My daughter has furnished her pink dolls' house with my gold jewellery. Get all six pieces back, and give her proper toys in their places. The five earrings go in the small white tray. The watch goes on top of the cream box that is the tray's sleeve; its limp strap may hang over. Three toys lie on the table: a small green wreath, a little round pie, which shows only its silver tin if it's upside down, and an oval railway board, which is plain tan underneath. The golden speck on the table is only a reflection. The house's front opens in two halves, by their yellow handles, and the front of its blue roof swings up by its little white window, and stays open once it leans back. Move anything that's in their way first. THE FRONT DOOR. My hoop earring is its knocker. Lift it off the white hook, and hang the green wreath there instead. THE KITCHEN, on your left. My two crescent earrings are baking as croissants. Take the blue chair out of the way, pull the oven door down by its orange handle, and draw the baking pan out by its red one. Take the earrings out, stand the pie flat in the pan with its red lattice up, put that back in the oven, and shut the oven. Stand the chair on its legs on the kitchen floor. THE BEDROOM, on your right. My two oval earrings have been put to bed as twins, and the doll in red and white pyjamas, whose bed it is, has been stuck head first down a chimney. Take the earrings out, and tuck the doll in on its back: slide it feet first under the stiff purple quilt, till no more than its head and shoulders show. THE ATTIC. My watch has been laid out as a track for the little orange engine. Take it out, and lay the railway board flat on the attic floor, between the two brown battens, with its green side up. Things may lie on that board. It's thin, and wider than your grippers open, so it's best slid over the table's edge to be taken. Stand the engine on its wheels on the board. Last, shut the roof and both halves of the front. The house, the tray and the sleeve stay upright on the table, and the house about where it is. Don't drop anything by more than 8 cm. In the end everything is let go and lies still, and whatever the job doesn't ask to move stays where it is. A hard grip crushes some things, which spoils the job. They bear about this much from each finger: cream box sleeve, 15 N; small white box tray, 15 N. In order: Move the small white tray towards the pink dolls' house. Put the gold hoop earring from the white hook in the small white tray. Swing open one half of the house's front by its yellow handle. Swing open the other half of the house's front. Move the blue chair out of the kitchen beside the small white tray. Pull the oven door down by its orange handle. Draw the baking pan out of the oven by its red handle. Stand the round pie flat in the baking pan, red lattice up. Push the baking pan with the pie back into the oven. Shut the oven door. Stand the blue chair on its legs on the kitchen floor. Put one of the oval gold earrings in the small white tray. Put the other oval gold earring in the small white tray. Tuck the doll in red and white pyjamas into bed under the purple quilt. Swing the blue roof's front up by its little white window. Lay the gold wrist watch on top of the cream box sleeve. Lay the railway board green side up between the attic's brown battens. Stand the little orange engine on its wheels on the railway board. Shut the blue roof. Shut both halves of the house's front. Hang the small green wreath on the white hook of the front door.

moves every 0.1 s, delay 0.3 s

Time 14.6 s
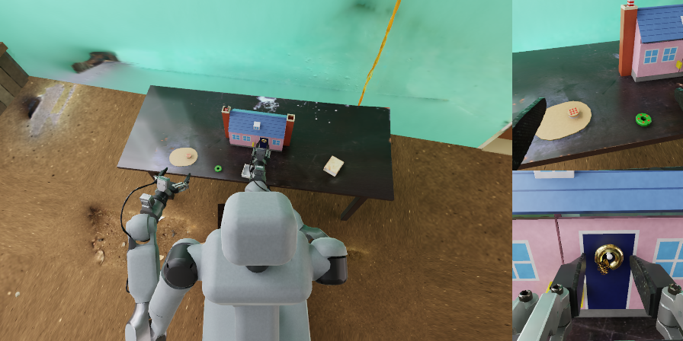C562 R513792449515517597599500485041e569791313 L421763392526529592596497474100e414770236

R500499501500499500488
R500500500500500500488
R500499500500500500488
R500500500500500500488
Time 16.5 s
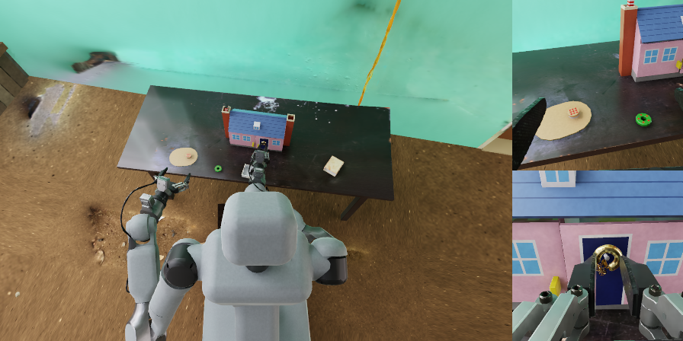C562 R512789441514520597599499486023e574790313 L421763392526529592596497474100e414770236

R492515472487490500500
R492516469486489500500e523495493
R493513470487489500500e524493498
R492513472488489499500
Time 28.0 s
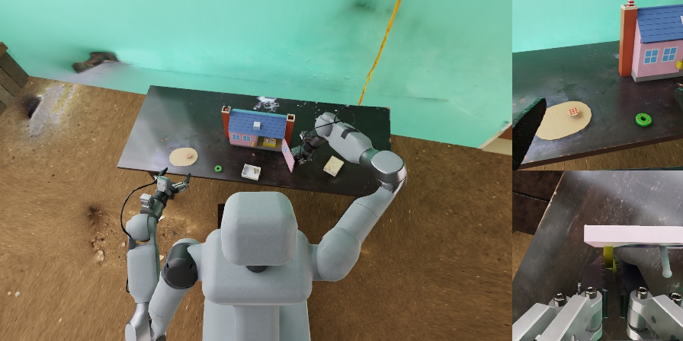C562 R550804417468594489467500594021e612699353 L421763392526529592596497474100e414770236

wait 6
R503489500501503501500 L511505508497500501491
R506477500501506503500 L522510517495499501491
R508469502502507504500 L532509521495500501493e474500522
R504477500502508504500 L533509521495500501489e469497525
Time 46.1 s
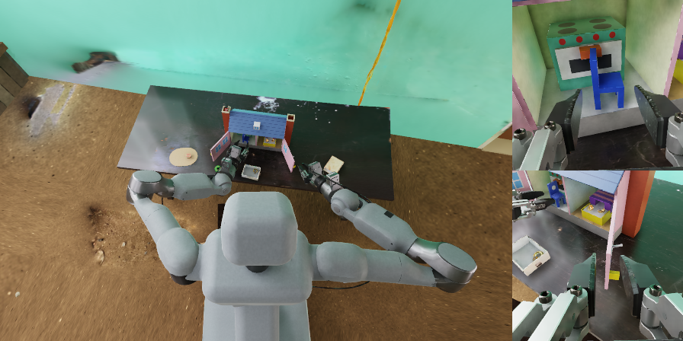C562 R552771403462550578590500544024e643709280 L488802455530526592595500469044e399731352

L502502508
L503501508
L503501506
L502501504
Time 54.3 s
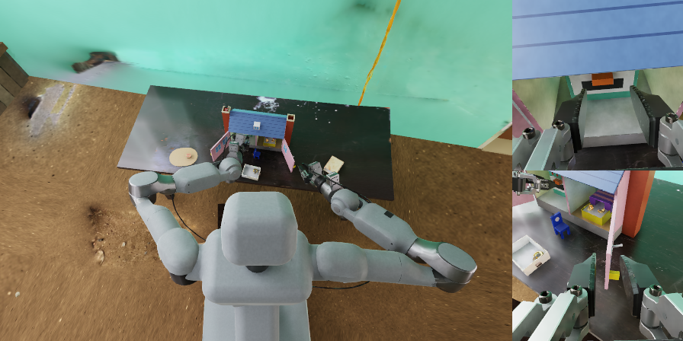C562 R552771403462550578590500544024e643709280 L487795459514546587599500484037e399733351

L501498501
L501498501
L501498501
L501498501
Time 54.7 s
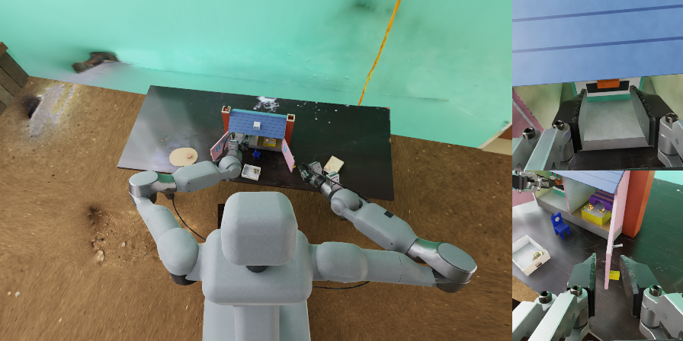C562 R552771403462550578590500544024e643709280 L486795460514547587599500485037e399733351

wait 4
L501503505
L501505509
L501505509
L500505507
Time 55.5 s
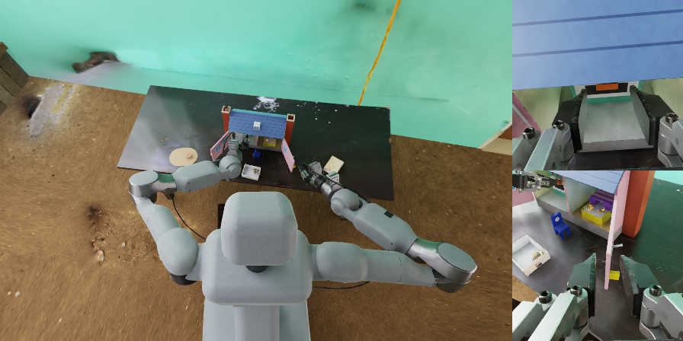C562 R552771403462550578590500544024e643709280 L487794461514547587599500485037e400733352

L501505506
L500506506
L500506505
L500505504
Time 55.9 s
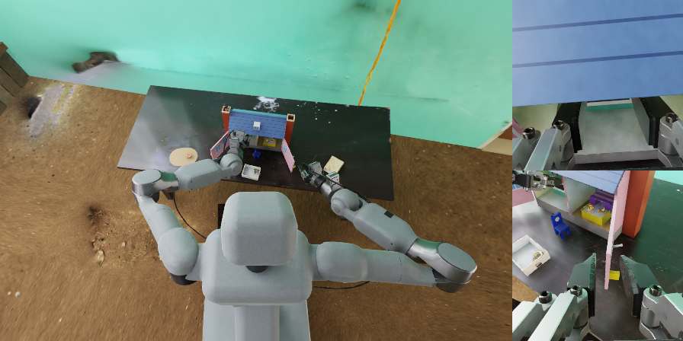C562 R552771403462550578590500544024e643709280 L487795464514547587599500485037e402734353

L501505503
L501504502500500501494
L500503500500500501494
L501503499500500500488
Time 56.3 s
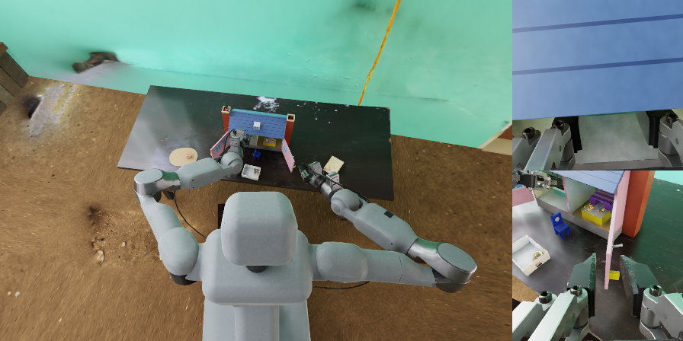C562 R552771403462550578590500544024e643709280 L487797466514547587599500485037e403734354

L502503499500500500488
L503502499500501500488
L501502499500501500488
L500502499500500500488
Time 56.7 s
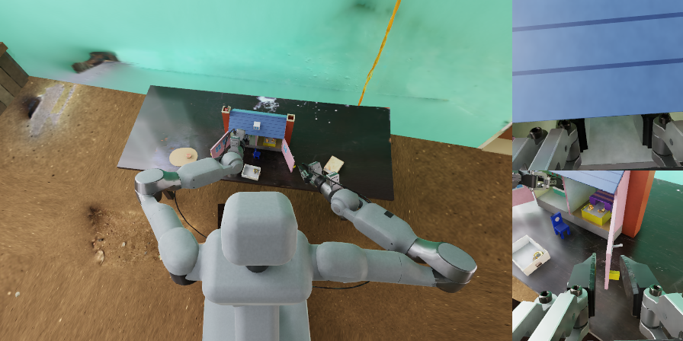C562 R552771403462550578590500544024e643709280 L487797466513547587599500485023e404734354

L500502499500500500494
L500502499500500500494
L500502499500500500494
L500502499500500500504
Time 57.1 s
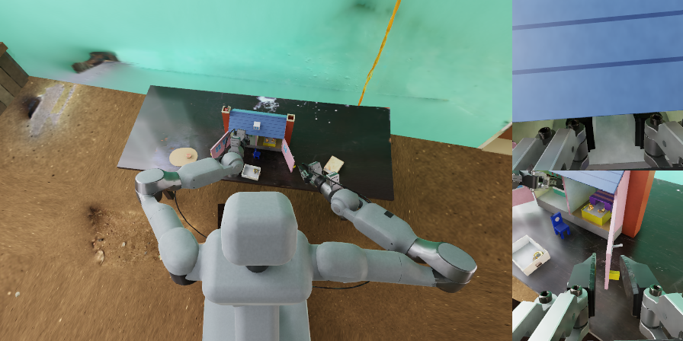C562 R552771403462550578590500544024e643709280 L487797466513547587599500485022e404734354

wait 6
L499502497506500499500
L499503496512500498500
L499504494512500499500
L499504495510500499500
L499505495509500499500
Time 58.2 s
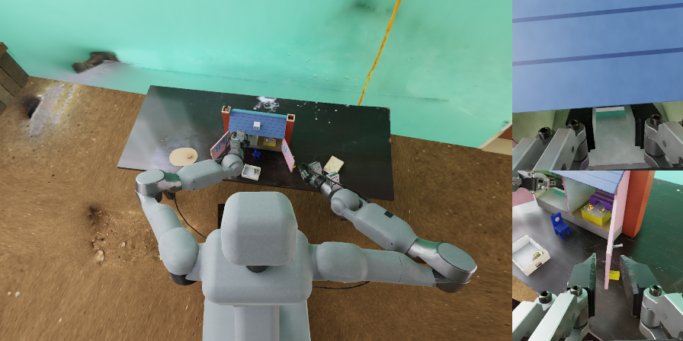C562 R552771403462550578590500544024e643709280 L487797466514537592599500485022e404737353

L499505495509500499500
L499506494512500499500
L499507494515500498500e509528490
L499507495511500498500e508525490
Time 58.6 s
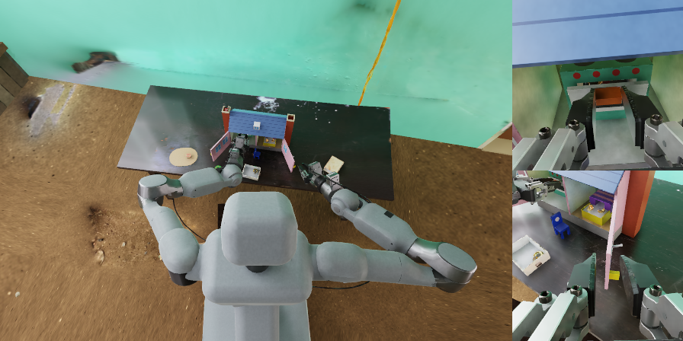C562 R552771403462550578590500544024e643709280 L487797464515524596599500485022e404743351

L499506496507499499500
L499505497503499500514
L499505498500500500513
L500503499499500500509
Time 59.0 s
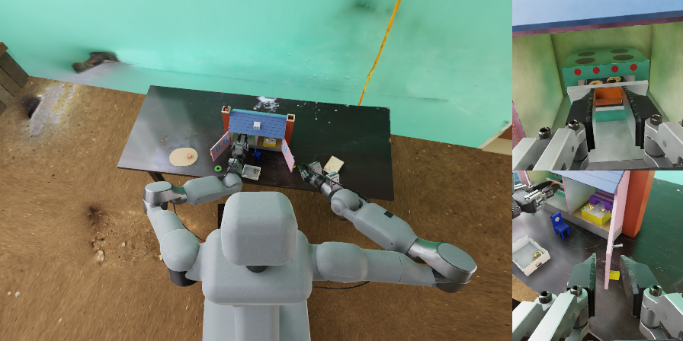C562 R552771403462550578590500544024e643709280 L487798463515507599599500485022e407749349

L499502499
L499502499
hold
hold
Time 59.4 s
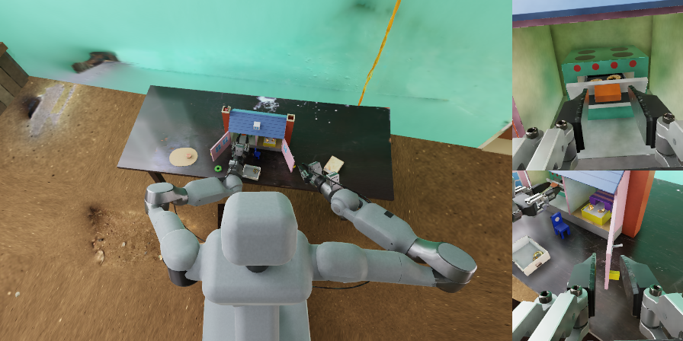C562 R552771403462550578590500544024e643709280 L487799463515507599599500485034e406750348

L498499492493500501500
L498495485486500501500
L502481491491501500500
L506475499
L503484508496500500494e497495501
L501490514492500501494e500494503
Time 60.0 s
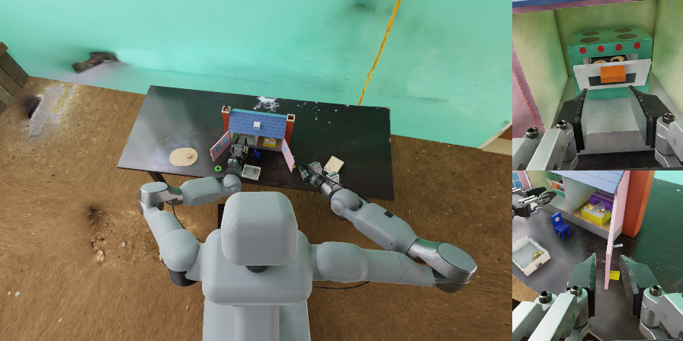C562 R552771403462550578590500544024e643709280 L486797459515520597599500485034e402746347

L503489520496500500494
L503492522
L503499515
L501498510
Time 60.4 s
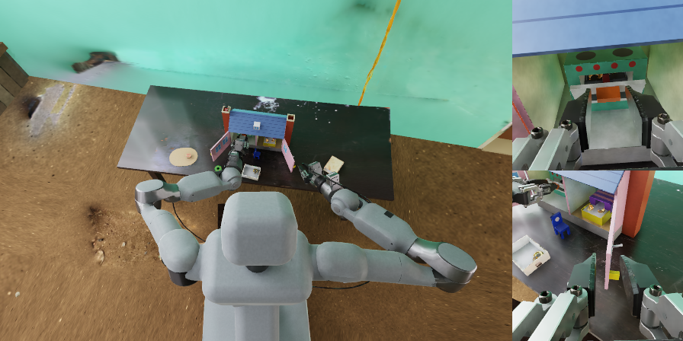C562 R552771403462550578590500544024e643709280 L486795463514528595599501485028e402744348

L501500501
L501502494
L500505490
L499508489
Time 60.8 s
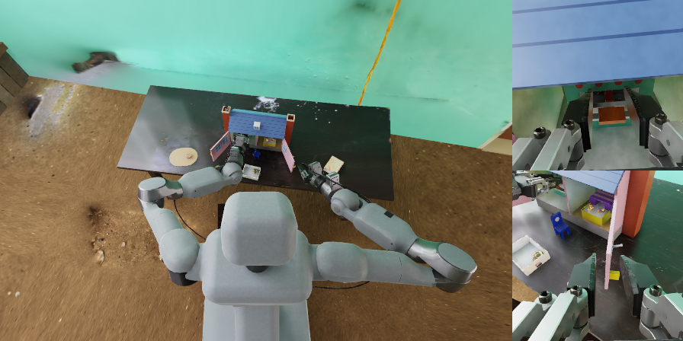C562 R552771403462550578590500544024e643709280 L487795466514528595599501485026e403744350

L499511491
L500513493e500510494
L500511495e501509495
L499509499
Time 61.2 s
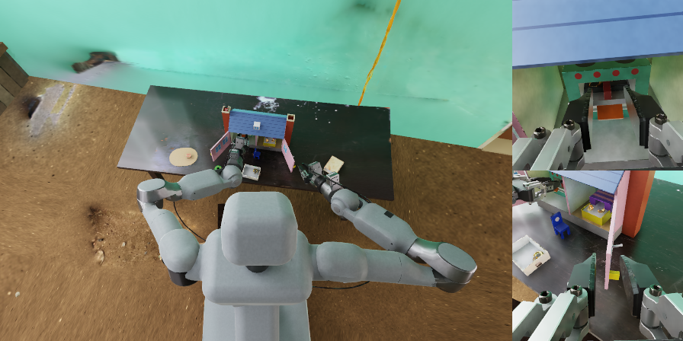C562 R552771403462550578590500544024e643709280 L487797463514527595599500485026e403745348

L500506502
L501506501
L502506500
L502505500501500499500
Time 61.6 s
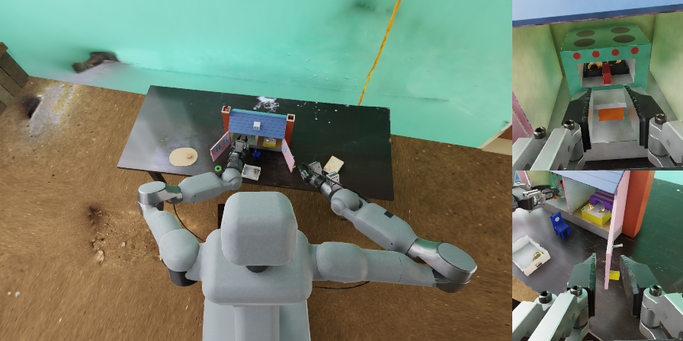C562 R552771403462550578590500544024e643709280 L486801462514528595599501485026e403747347

L502505500502500499500
L502505500
L502503500
L502501500
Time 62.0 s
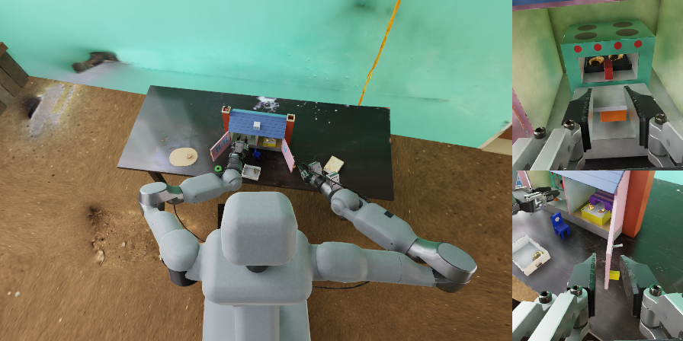C562 R552771403462550578590500544024e643709280 L486803462514526596599500486026e404748347

L502501500
L502501500
L502501499
L502501499
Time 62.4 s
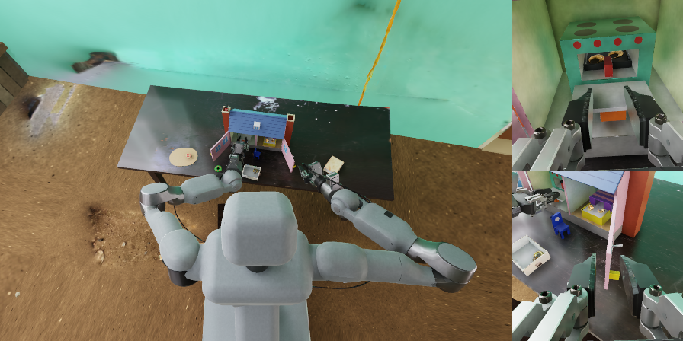C562 R552771403462550578590500544024e643709280 L486803462514526596599500486026e404749347

L502501499
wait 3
L501497507
L502495514
L501493516
L498493511
L497493511
L498494512
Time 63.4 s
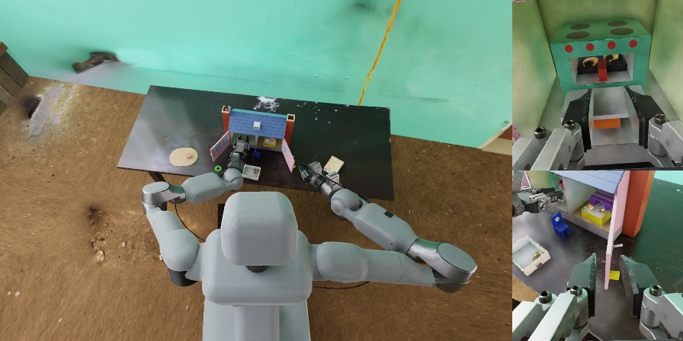C562 R552771403462550578590500544024e643709280 L488803465515527595599500485026e406749348

L498494513
L498494512
L498494512
L500500500500500500500
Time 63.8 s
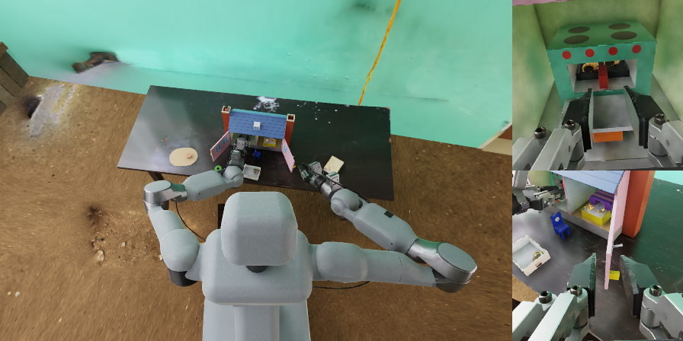C562 R552771403462550578590500544024e643709280 L488804468515527595599500485026e407749349

hold
L498497497
L498497496
L497497498
L496497501
L496497502
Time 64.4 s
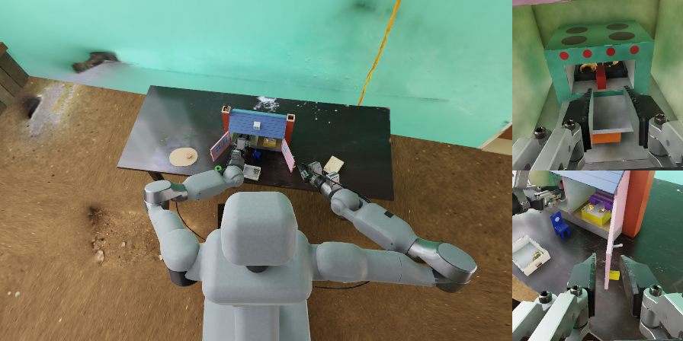C562 R552771403462550578590500544024e643709280 L489804466515527595599500484026e407749349

L496497502
L497497501
L498497501
L499498501
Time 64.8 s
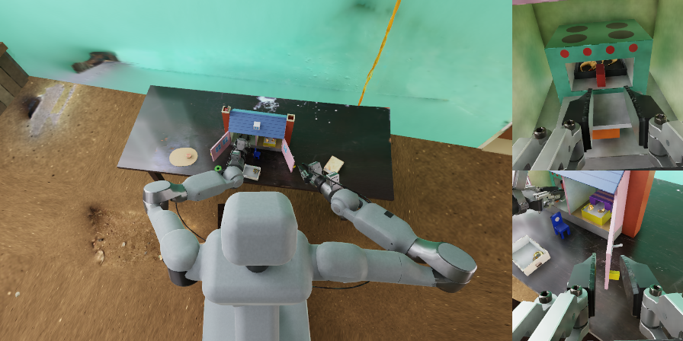C562 R552771403462550578590500544024e643709280 L488803466515527595599500484026e407749349

L500498501
L500498501
L499495502501500500491
L498493502501500500491
L497494501501499500485
L498496503500499500487
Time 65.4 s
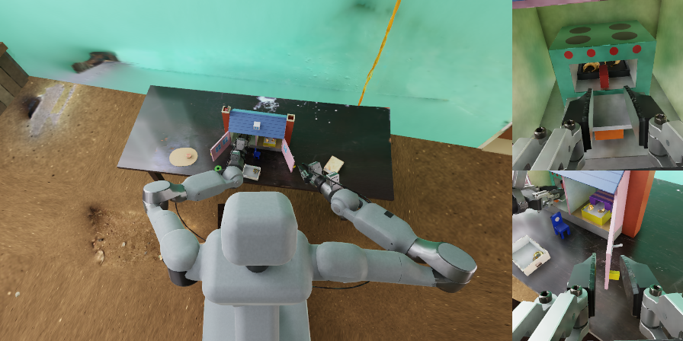C562 R552771403462550578590500544024e643709280 L488803467515526595599500485024e406748349

L499498505500500500489
L499498506500500500493
L500500506
L502501507
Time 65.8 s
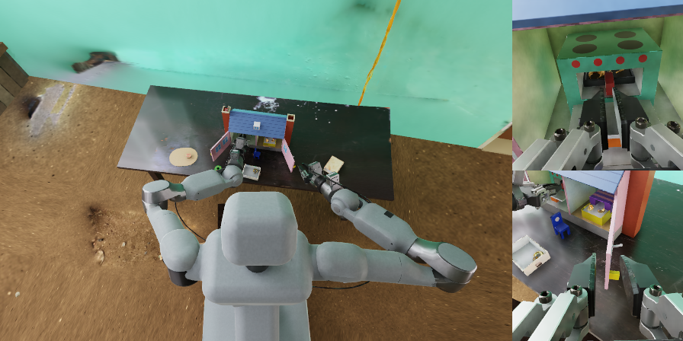C562 R552771403462550578590500544024e643709280 L487801468514526596599501485002e406748349

L502501506
L502501506
L503501507
L502500506
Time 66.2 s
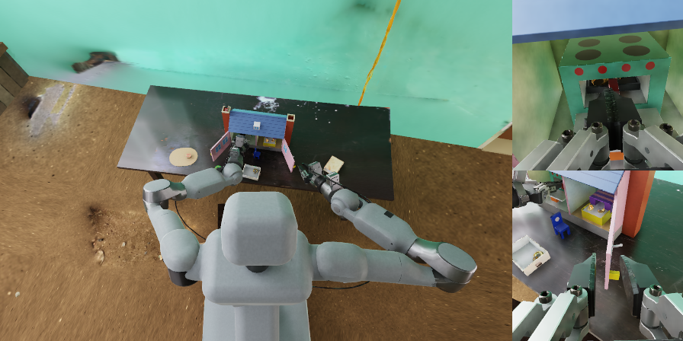C562 R552771403462550578590500544024e643709280 L486801470514526596599501486000e407748350

L501500503
hold
L502500500
L503500500
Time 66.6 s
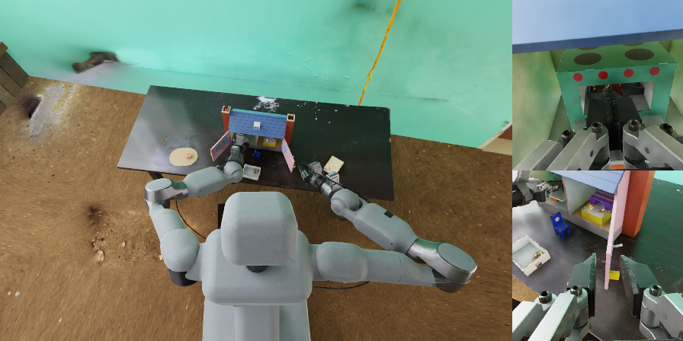C562 R552771403462550578590500544024e643709280 L487801472513526596599501486000e408748351

L502500500
hold
hold
L500500495500501499500
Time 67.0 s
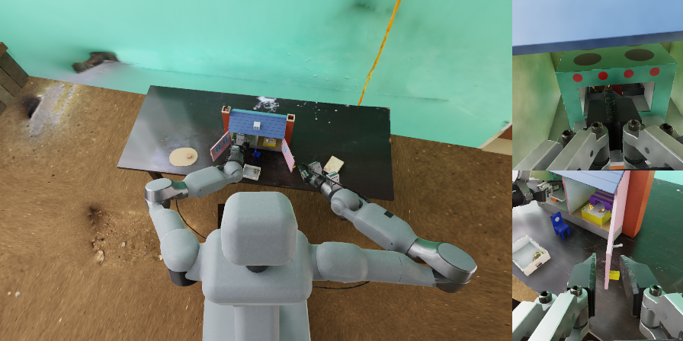C562 R552771403462550578590500544024e643709280 L487801472514526596599501485000e408748350

L500500491
L499501489
L498503489
L498504492
L500504493500500500524
L502504493500500500524
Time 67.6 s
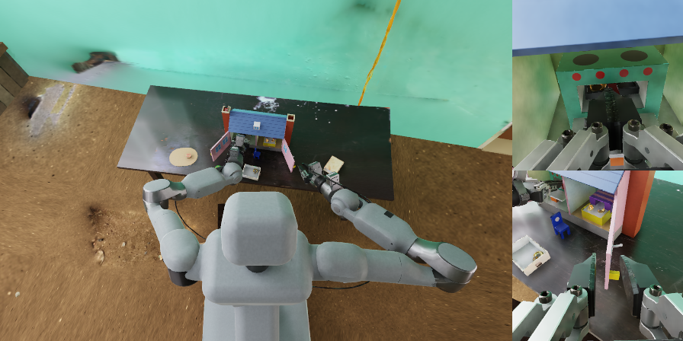C562 R552771403462550578590500544024e643709280 L487800469515526596599500485000e406748349

L505505492500500500519
L511504493500502500506
L512504493
L502503497
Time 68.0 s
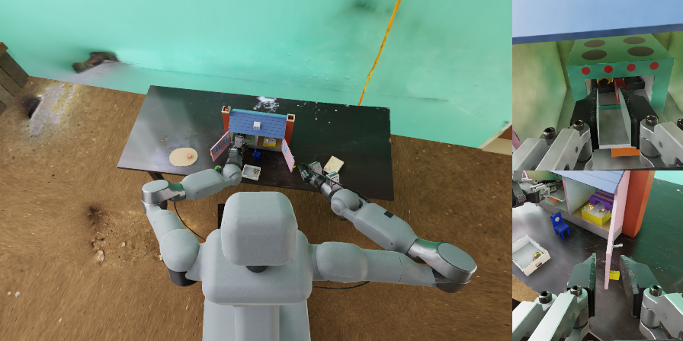C562 R552771403462550578590500544024e643709280 L485800469513525596599500487021e406748349

L498503498
L498503498
L498503498
L498503499
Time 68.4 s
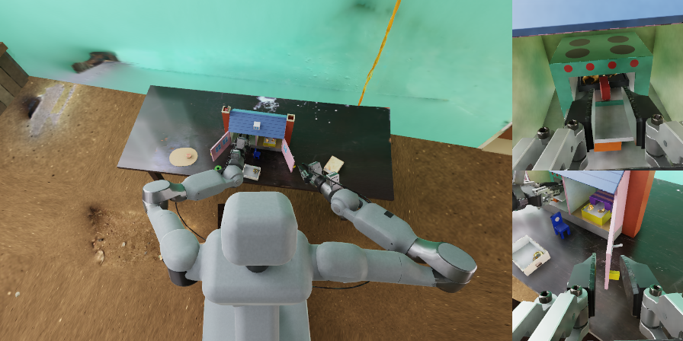C562 R552771403462550578590500544024e643709280 L489801467515525596599500484023e406748349

L499502499
hold
hold
hold
hold
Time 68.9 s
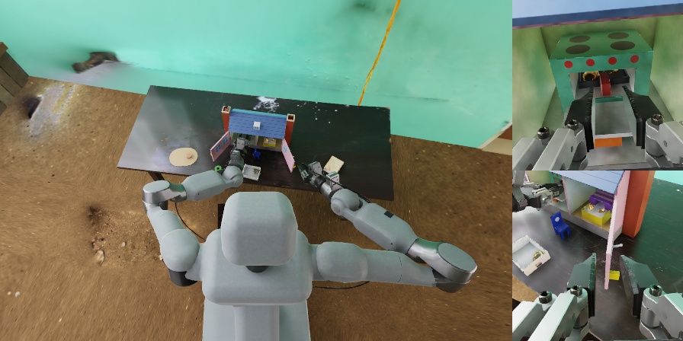C562 R552771403462550578590500544024e643709280 L488801467515525596599500484023e406748349

L499501505
L499501508
L501500507
L502498507499500499500
L502498509
L502496510
L501497507
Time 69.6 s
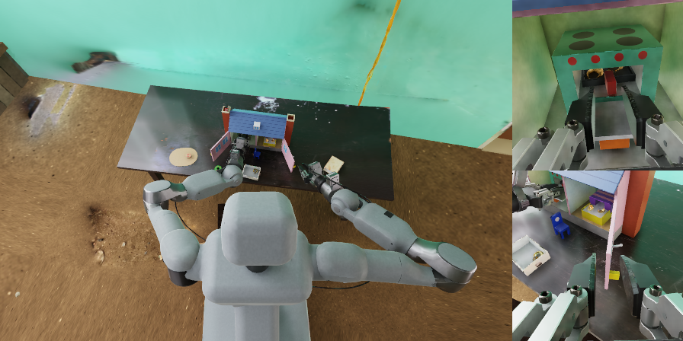C562 R552771403462550578590500544024e643709280 L488803468515526595599500485023e407749349

L502497506
L503497506
L503497505500500500491
L502497503500500500491
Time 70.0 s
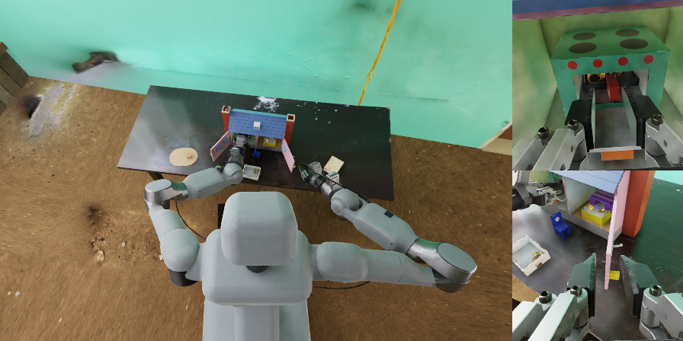C562 R552771403462550578590500544024e643709280 L488803471515526595599500485023e408748350

L502497502500500500486
L502497502500500500488
L502497502501500500490
L501497501501500500493
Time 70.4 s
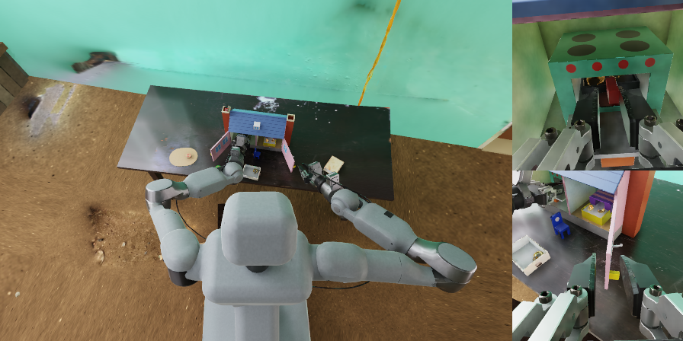C562 R552771403462550578590500544024e643709280 L488803472515527595599500485012e409749350

L500498501500500500495
L500499500500500500495
hold
hold
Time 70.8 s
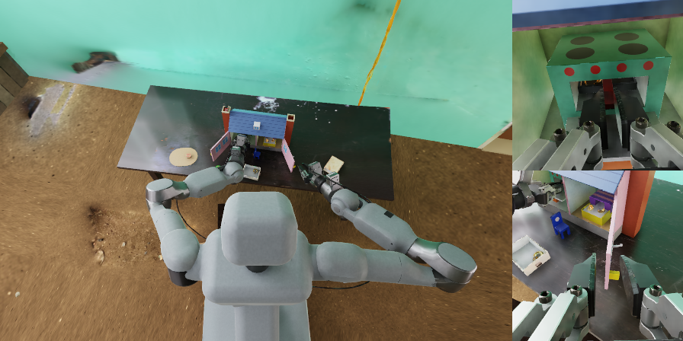C562 R552771403462550578590500544024e643709280 L488803472515526595599500485008e409748351

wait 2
L499500491
L498499483
L498502474
L498503469
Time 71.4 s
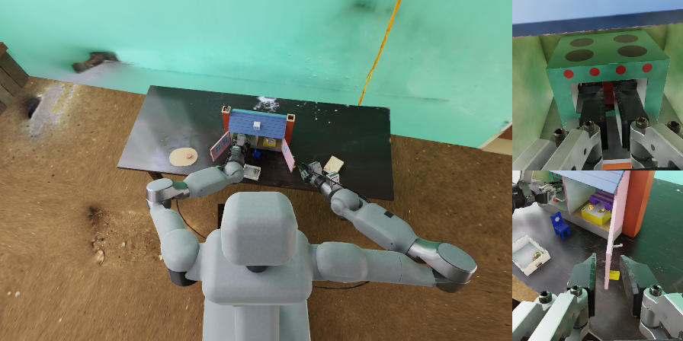C562 R552771403462550578590500544024e643709280 L488801471514526596599500485008e408748350

L498504466
L498504466e485507482
L498502464e484508479
L497500462
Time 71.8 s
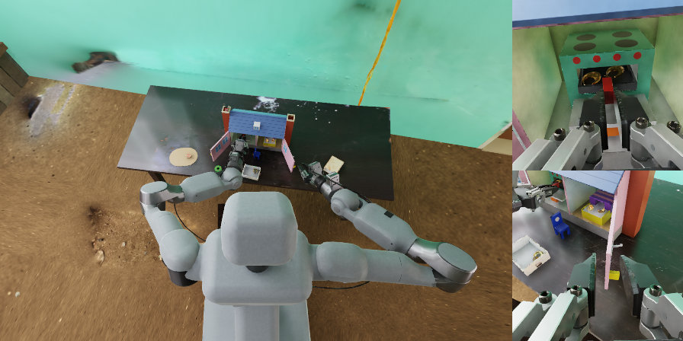C562 R552771403462550578590500544024e643709280 L486800459514525596599500485007e402748345

L498497463
L501499463496501494493
L504502461493502488493
L504501472495502490493e486503479
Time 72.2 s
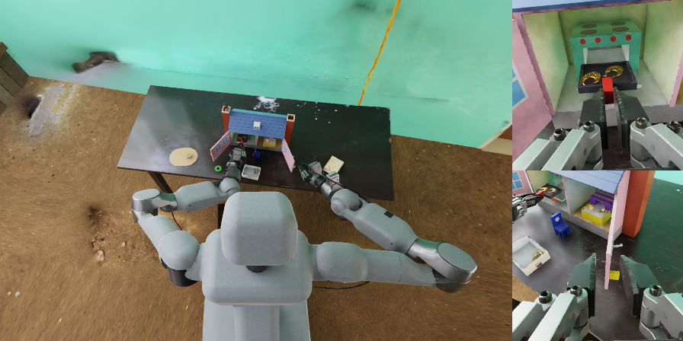C562 R552771403462550578590500544024e643709280 L484799447514525596599500486007e396749339

L506500474494502489493e488505479
L509501469492502485493
L512500466491502483493
L516501467491502483493
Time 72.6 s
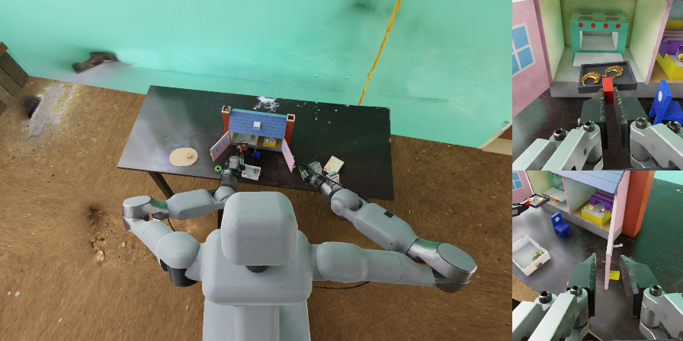C562 R552771403462550578590500544024e643709280 L485800435520532593597484484007e389749332

L518500468492502483493
L519501468492502484493
L518501471492502485493e495508481
L516500476493502487493e497508482
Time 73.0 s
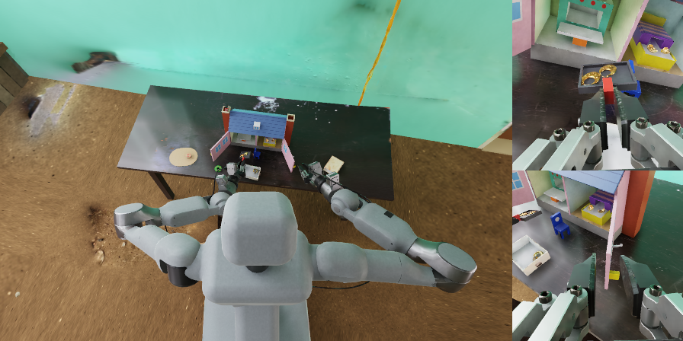C562 R552771403462550578590500544024e643709280 L490800422531537588590459486007e385749324

L512501481494501490493
L506500489497500494493
L506500491498501495493
L506501490497501495493
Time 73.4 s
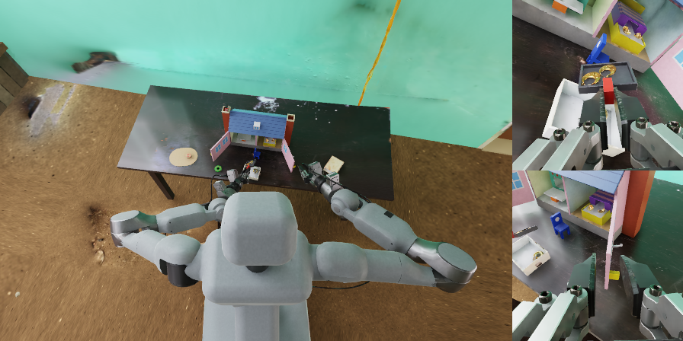C562 R552771403462550578590500544024e643709280 L496800412540540583581442489008e383751319

L506501490497500495493
L506500492498500496493
L506501492498501496493
L506501493498501496493
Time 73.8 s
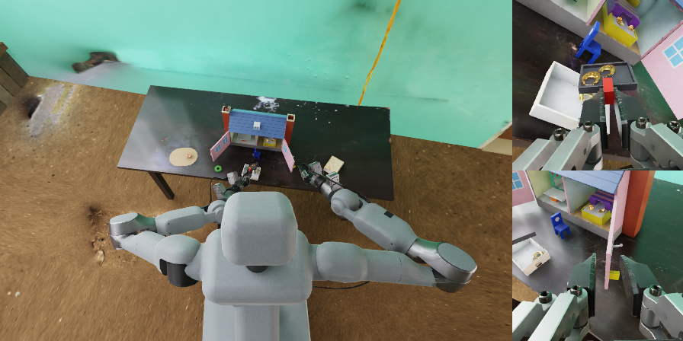C562 R552771403462550578590500544024e643709280 L498800408543540581577437491008e382751317

L504501493498500496493
L504501493498500496493e500505491
L503501495e500504492
L501501498
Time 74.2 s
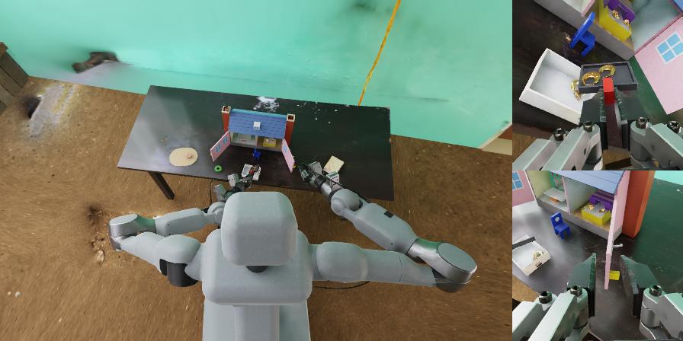C562 R552771403462550578590500544024e643709280 L500800406545540580573432493008e382752316

hold
L501501499
L501501498
L501501498
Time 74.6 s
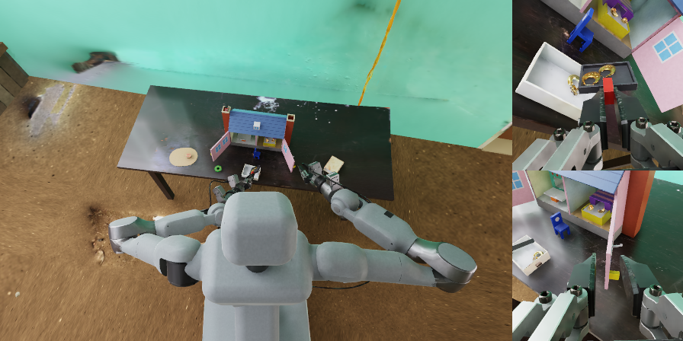C562 R552771403462550578590500544024e643709280 L500800405546540579572431493008e382753314

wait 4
L499501501496498494493
L498501503492495488493
L495499505492493486493
L495499505492493485493
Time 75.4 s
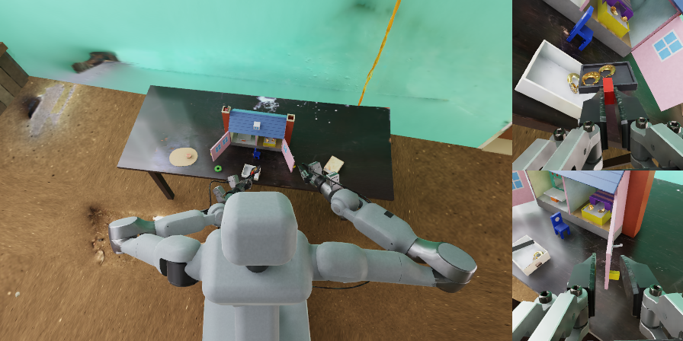C562 R552771403462550578590500544024e643709280 L500801404547541578568426498008e382753313

L495501505491493486493
L495501505491493486493e503511485
L496500505492493486493e504513483
L497501504492493485493
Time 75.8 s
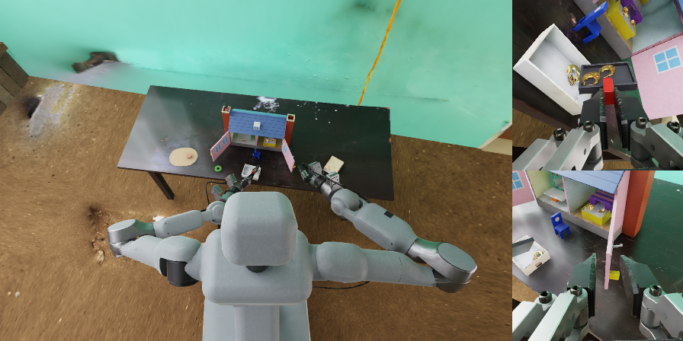C562 R552771403462550578590500544024e643709280 L499801405548542577553416513008e382755310

L498501504492493485493
L497502504491492486493
L497502504492492486493
L498501504493492485493e509516483
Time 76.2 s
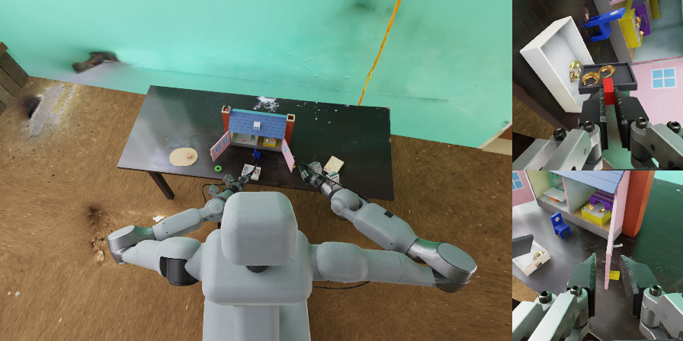C562 R552771403462550578590500544024e643709280 L498801407550542576529410531008e383759304

L497503503493492485493e510517480
L497502502493492485493
L495502502494492485493
L496502502494492484493
